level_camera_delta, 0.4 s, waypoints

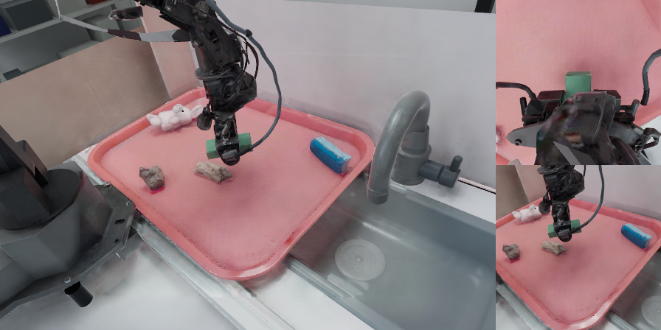R -65 245 353, 0 100 0, 9 0 -100, 28. Camera 316, -10 64 76, 99 16 0

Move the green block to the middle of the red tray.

R480506538500463500472
